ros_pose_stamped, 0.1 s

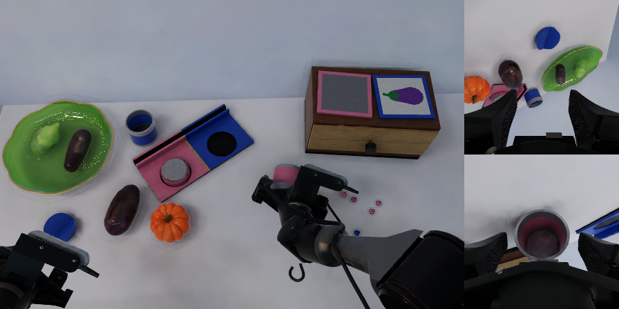R 378 -101 43, 73 -1 -69, 25 93 25, 95. L 194 322 195, 64 11 -76, 32 86 40, 57. Camera 3 2 855, 49 1 -87, -1 -100 -2
right_pose: {position: {x: 0.3777, y: -0.1015, z: 0.0432}, orientation: {x: 0.169, y: 0.903, z: 0.068, w: 0.390}}
right_gripper: {position: 0.0947}
left_pose: {position: {x: 0.1939, y: 0.3216, z: 0.1949}, orientation: {x: 0.224, y: 0.911, z: 0.139, w: 0.317}}
left_gripper: {position: 0.0572}

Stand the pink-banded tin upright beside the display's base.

right_pose: {position: {x: 0.3797, y: -0.0985, z: 0.0346}, orientation: {x: 0.169, y: 0.900, z: 0.072, w: 0.396}}
right_gripper: {position: 0.0941}
left_pose: {position: {x: 0.1939, y: 0.3216, z: 0.1949}, orientation: {x: 0.224, y: 0.911, z: 0.140, w: 0.317}}
left_gripper: {position: 0.0578}
